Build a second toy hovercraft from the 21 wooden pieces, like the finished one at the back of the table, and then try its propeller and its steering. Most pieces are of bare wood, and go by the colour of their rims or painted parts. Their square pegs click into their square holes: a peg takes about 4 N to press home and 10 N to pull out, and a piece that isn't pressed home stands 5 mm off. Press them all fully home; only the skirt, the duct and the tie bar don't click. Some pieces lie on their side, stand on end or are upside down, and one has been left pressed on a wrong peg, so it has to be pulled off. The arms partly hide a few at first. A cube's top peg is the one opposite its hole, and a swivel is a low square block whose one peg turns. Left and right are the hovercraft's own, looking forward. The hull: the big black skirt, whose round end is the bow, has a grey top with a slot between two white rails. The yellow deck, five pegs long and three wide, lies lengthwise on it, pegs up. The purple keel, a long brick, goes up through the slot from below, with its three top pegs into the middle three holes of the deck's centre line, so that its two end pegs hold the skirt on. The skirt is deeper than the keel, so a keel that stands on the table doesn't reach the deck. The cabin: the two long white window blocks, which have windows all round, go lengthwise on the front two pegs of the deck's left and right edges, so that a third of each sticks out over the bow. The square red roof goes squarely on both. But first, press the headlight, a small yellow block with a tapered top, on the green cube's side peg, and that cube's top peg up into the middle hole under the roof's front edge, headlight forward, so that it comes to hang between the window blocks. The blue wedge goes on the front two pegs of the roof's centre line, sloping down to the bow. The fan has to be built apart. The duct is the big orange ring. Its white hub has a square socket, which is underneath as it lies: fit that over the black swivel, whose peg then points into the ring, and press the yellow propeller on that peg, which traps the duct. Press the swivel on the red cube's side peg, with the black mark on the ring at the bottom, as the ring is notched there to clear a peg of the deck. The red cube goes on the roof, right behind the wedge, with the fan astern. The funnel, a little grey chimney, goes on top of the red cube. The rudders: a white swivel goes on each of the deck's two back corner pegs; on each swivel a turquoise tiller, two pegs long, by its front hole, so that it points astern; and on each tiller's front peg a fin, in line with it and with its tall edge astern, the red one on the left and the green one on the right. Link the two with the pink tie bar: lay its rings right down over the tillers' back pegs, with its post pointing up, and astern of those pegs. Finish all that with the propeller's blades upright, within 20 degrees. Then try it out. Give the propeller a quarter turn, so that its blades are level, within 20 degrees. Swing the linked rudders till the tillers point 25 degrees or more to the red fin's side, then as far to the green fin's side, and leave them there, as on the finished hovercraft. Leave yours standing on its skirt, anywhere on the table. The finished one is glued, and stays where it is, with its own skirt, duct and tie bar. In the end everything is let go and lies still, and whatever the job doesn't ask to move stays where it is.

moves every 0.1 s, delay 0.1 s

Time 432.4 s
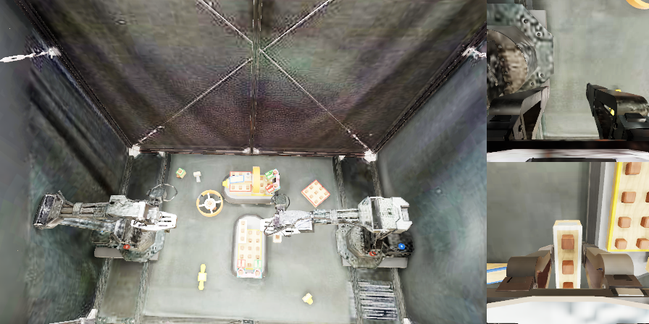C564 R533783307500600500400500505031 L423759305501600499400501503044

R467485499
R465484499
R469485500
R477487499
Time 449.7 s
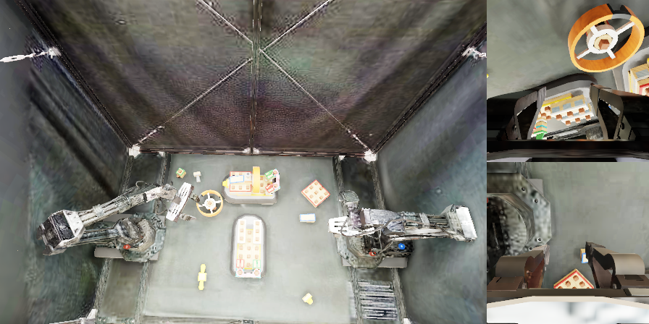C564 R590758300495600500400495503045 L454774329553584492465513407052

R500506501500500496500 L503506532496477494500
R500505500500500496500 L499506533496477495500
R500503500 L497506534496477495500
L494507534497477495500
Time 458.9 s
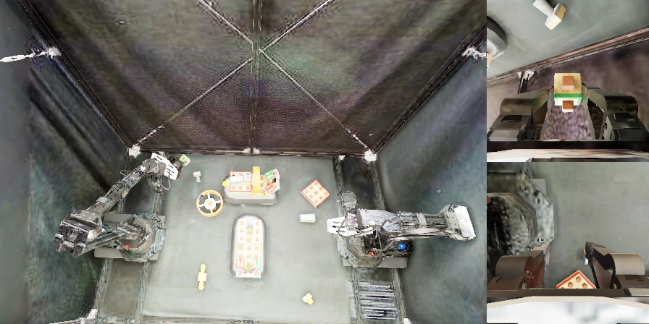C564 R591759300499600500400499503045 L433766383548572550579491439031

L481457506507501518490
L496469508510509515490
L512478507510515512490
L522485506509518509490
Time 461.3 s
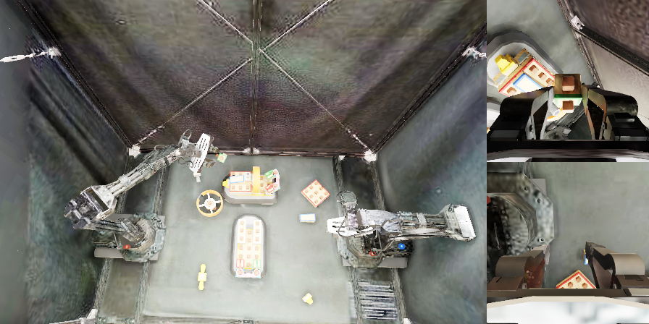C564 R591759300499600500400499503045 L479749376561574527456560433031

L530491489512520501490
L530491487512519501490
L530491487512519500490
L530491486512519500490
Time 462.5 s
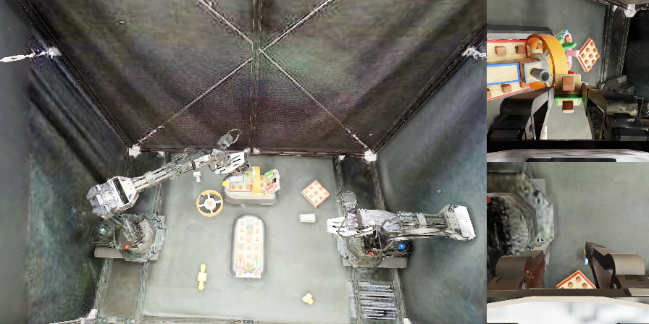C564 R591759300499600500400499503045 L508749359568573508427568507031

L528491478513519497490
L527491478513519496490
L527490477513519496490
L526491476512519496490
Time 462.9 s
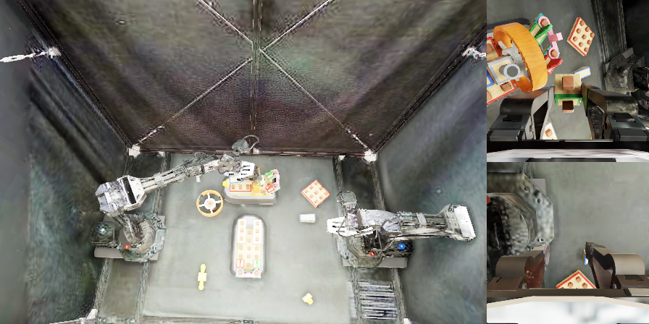C564 R591759300499600500400499503045 L516750351569572501432565534031

L526491475512519495490
L525491474512519495490
L524491474512519495490
L524490472513519494490
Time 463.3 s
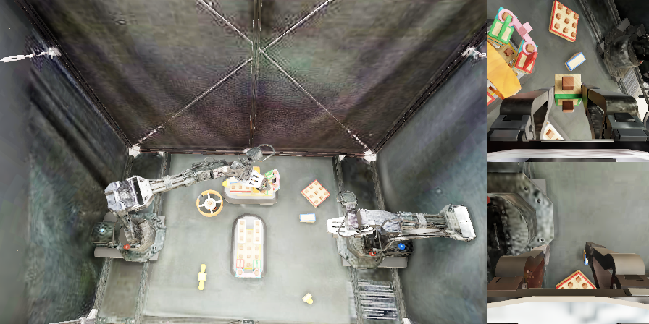C564 R591759300499600500400499503045 L525751342570571494444560558031

L524490471512519494490
L523489470512519493490
L522489471512518493490
L521489470512518493490
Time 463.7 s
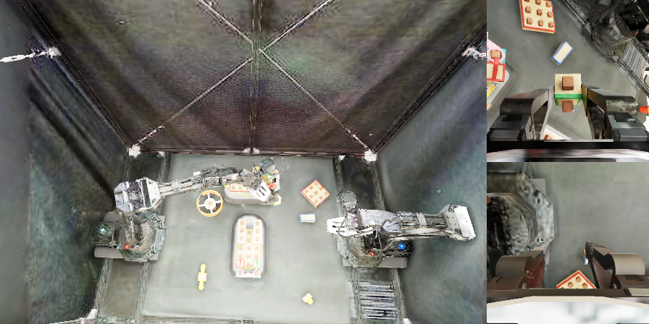C564 R591759300499600500400499503045 L532753331570571487463551577031

L521490469512519492490
L520490468512519492490
L519490467511518492490
L519489466511518492490
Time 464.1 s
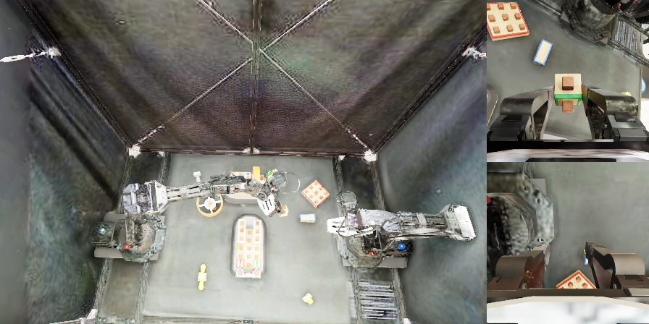C564 R591759300499600500400499503045 L539755320569570480485540590031

L518489465511519491490
L517489465511519490490
L516489464510518490490
L515489464510518490490
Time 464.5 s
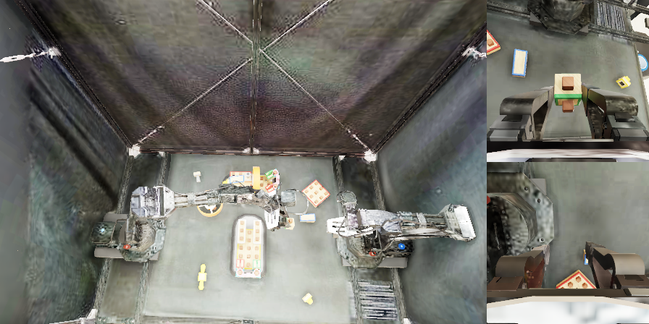C564 R591759300499600500400499503045 L544757308567569473510528596031

L515488463510518490490
L513489462510518490490
L512490461510518490490
L511494462509518489490
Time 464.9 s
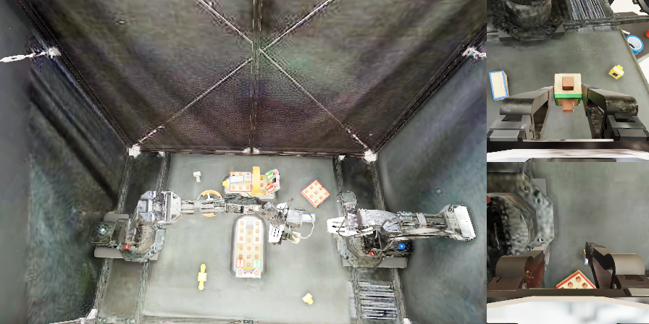C564 R591759300499600500400499503045 L548759295565568466534513593031

L511499463507517489490
L509498473504511491490
L508505482502507493490
L508512489500504493490
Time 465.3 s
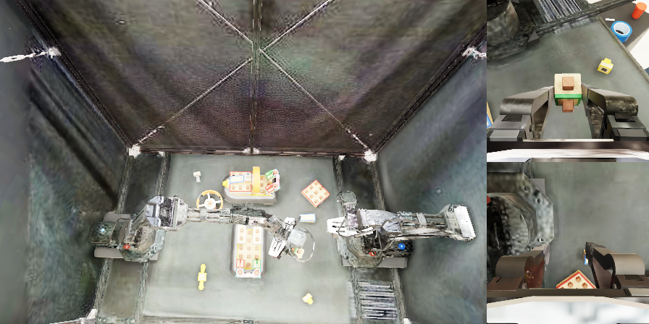C564 R591759300499600500400499503045 L551765284563567460551503586031

L508521492500504494490
L505513494499502496490
L503515498499500497490
L502519500499498497490
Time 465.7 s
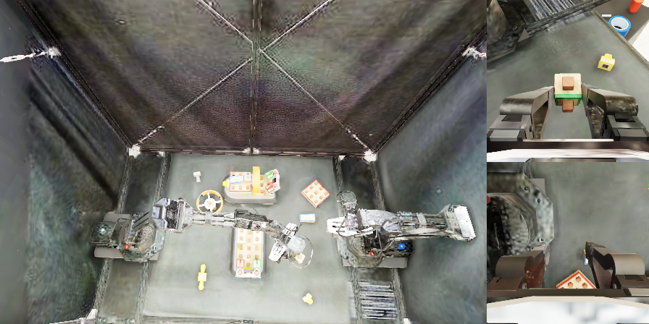C564 R591759300499600500400499503045 L552774282563565457555501583031

L501528501499498498490
L502517501499498498490
L501516502499498498490
L500516503500497498490
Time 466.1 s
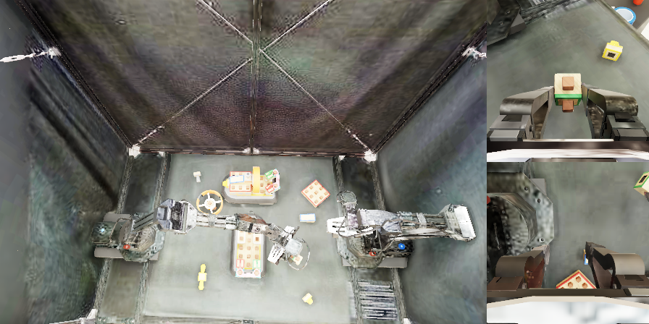C564 R591759300499600500400499503045 L552786282563565458555501584031

L499517504500497498490
L500513504500497498490
L501504503
L501502502
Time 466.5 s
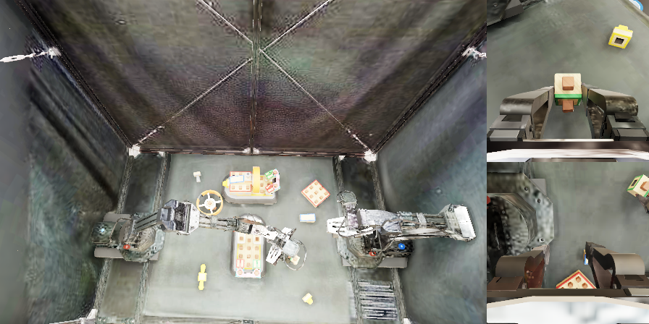C564 R591759300499600500400499503045 L551795283564566460553500585031

L502500502
L502500501
L502499502
L502498501
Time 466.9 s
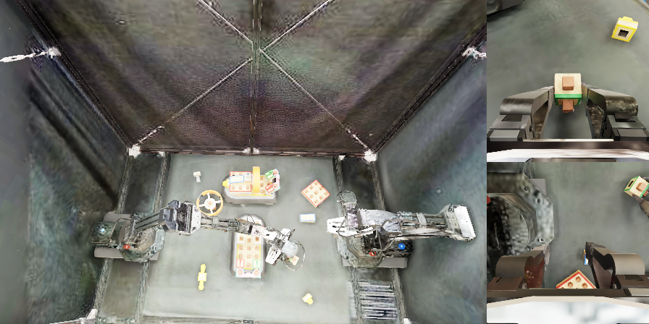C564 R591759300499600500400499503045 L551798283564566460553500585031

L502498501
L502498502
L502496501
L502493501
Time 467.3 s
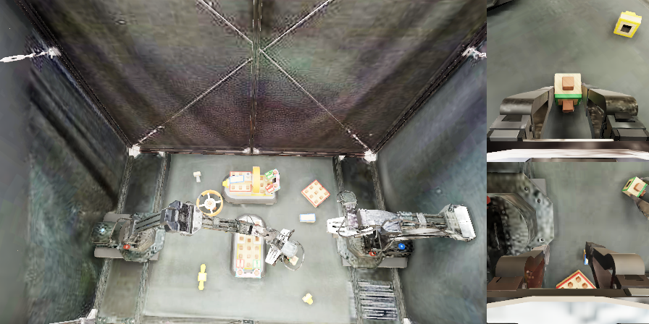C564 R591759300499600500400499503045 L551800283564565460553500585031

L501493502
L501493502
L501494502
L501493502
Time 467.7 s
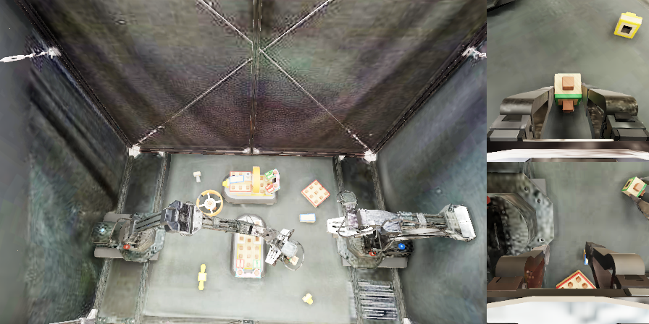C564 R591759300499600500400499503045 L551800283564565460553500585031

L501494502
L501493501
L501493501
L501493501501500499515
L501494501501500499515
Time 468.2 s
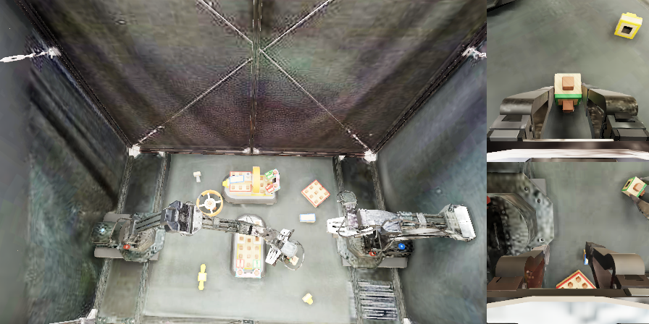C564 R591759300499600500400499503045 L551800283564565460553500585031

L501493502500500499514
L502492501
L502491500
L502492500
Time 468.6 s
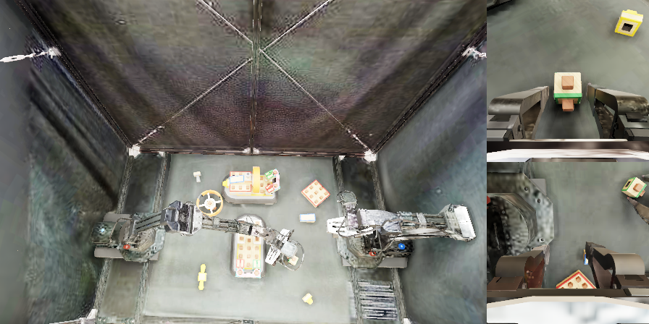C564 R591759300499600500400499503045 L551801283564566460553500585045

L502493501
L502493500
L501494501
L501496501
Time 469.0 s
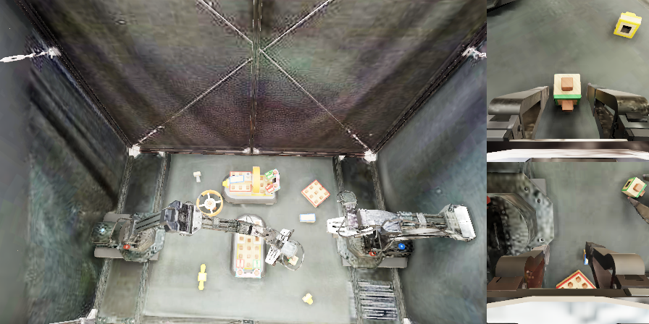C564 R591759300499600500400499503045 L551800283565565460553500585045

L501498501
hold
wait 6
R495501500504498496508 L494487503
R489501499508495493508 L488473506499499501500
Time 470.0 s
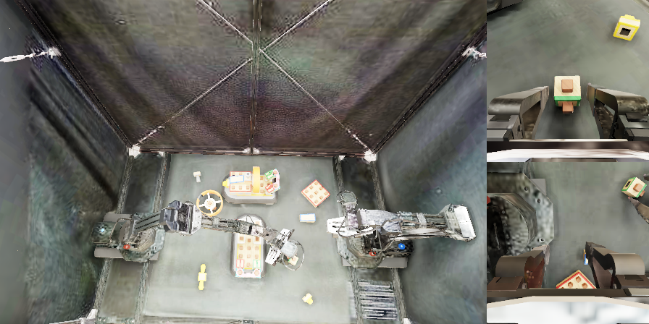C564 R590759301500600501400500503048 L551798283565565460553500585045

R486500498509493492505 L486469507
R484499496510493493500 L481470504496497505500
R482499496512493494500 L475474501493496510500
R482499494512493494500 L473476498492496511500
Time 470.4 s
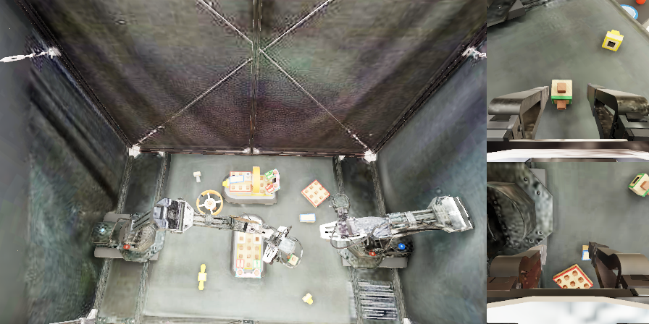C564 R585760299509599514401510496052 L545786283563565458550508586045

R480499492513492496500 L471478498492496511500
R479500489514492497500 L468479497492495512500
R481499489512493498500 L471483498493495511500
R480499486513492499500 L469485499493495512500
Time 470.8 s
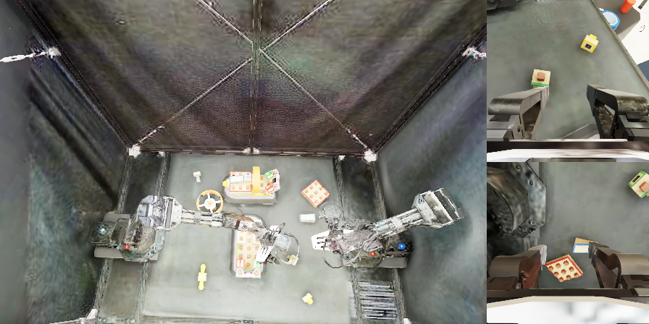C564 R579761296513595530402517488052 L535777280557568454543524587045

R479500484514492500500 L466486499493494514500
R481500484512492501500 L469488500495494513500
R482500480512491503500 L467488502496494513500
R481501478513491504500 L464491502496493515500
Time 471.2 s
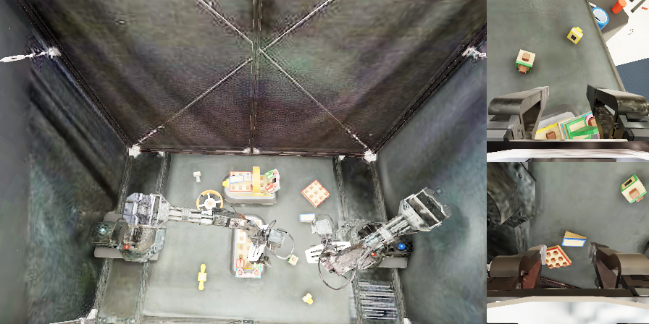C564 R573763290509589545403519482052 L524770279551571452531537588045

R484500478512491504500 L468493502496494513500
R485500475511490505500 L466494502497493513500
R485501473512490506500 L464495503497491515500
R487500474510491506500 L469497503498493513500
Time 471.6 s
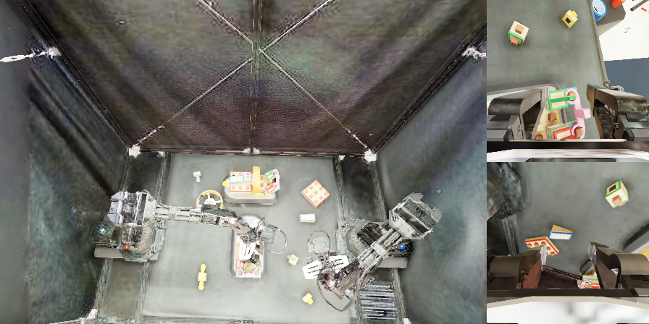C564 R568764281499581559405518474052 L513764279544576452515547587045

R488501472510491507500 L467498504498493513500
R489502469511490509500 L463499505498491515500
R491501472509491508500 L468501504499492513500
R494501468508490508500 L468502506500491513500
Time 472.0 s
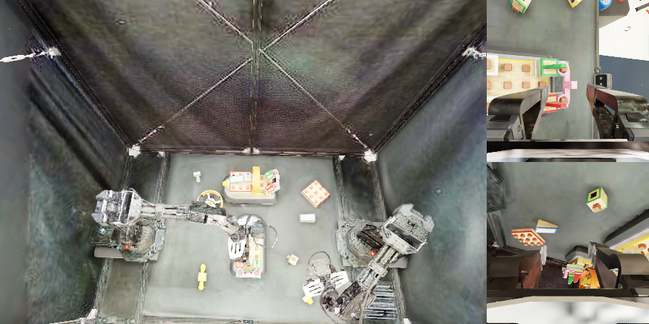C564 R565767271486572568408515464052 L501759279539579453499551586045

R494502465508489510500 L464503507500490515500
R496501469507490509500 L470503506500492513500
R498501467506489510500 L469505507501491513500
R499502465506489511500 L467506509502489514500
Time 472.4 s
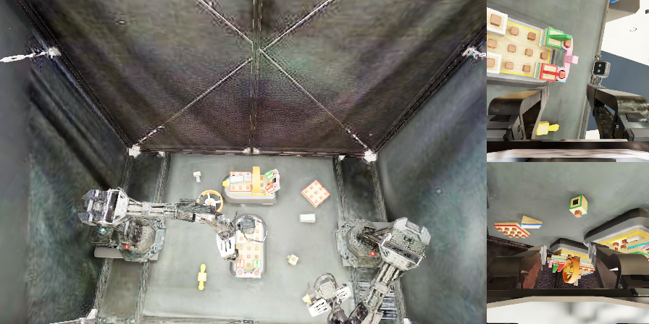C564 R564769261471564571411510455052 L490757281533583456482551584045

R500501468505490510500 L470506507502491512500
R503507468504490509500 L471507507502491512500
R503514469503491510500 L470508508502491512500
R504517468503490510500 L470508508502491512500
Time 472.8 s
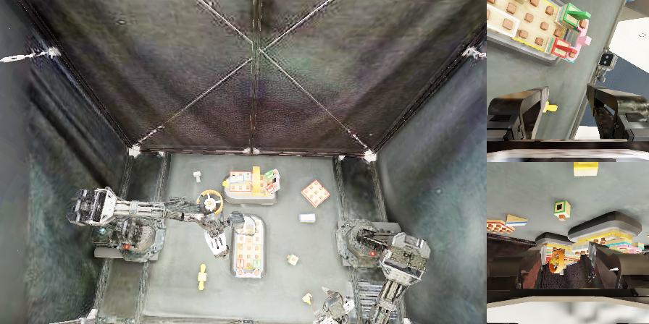C564 R565774250456555571417505445052 L480755284529587461464548580045

R503523477501492507500 L471510508502490512500
R502529486500495505500 L471510509502489513500
R500534492499497503500 L471510509503489513500
R500523496 L481511506503494510500
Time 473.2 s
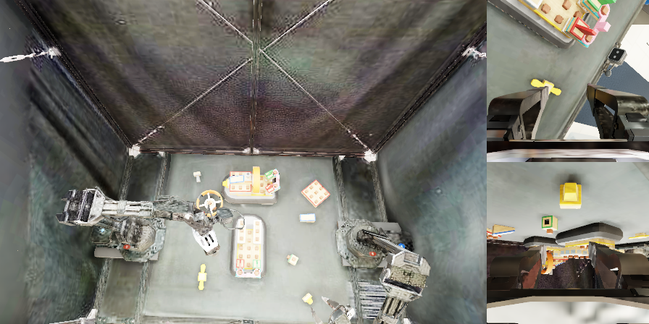C564 R566785243448551568421501439052 L469754286524590465448543574045

R499522503 L479511508503492510500
R497526509 L473512510504489512500
R496524510 L475510509503490511500
R496511508 L471512511504488512500
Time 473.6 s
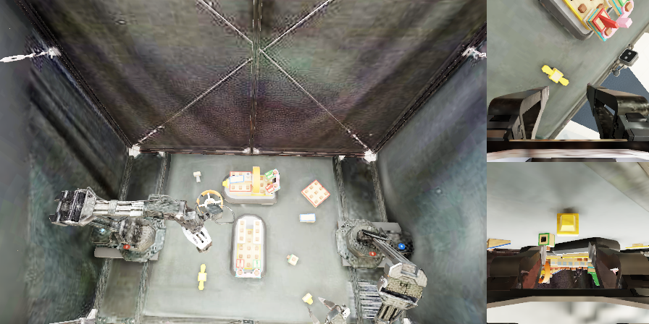C564 R566795244446551567422500437052 L461753288521593469436537568045

R497500505 L467513513505485513500
R499496504 L463512516506482513500
R499496504 L462512517507482514500
R499495504 L463513517507481514500
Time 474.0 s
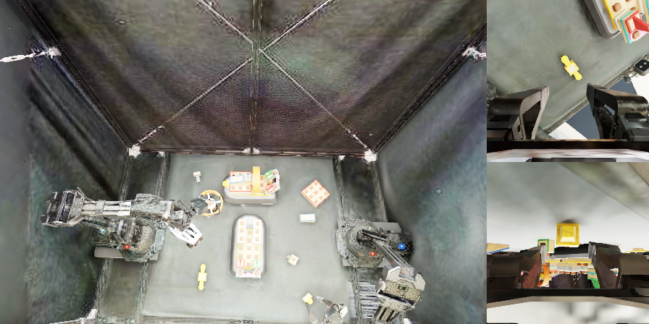C564 R565797244446551567422501437052 L449753293517596477419526553045

R499495504 L464514518507481513500
R499495502 L465514518507481512500
R499495502 L466514518508481512500
R499496501 L478513513506488510500
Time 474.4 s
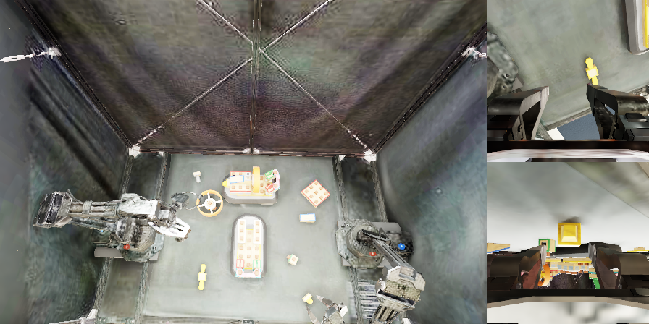C564 R565796245447551568422500438052 L437754298512598487406516532045

R499497500 L481513511505490510500
L481513512505489510500
L481513512506488509500
L487512509505492508500
